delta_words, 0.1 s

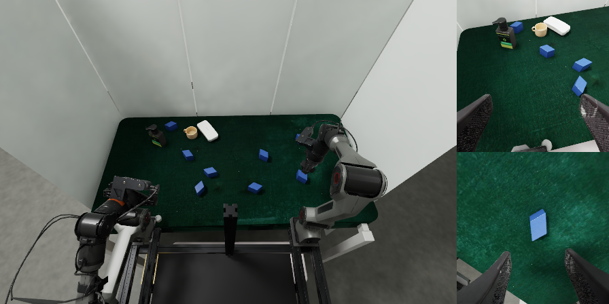R 332 803 474, -1 100 5, 63 -3 78, 61. L -289 694 329, 12 61 79, 98 4 -18, 100. Camera 941, 0 83 56, 100 0 0

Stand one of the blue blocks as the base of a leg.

R right 5 down 37 away 11 tipnear 3 ccw 4 tipright 1 close 1
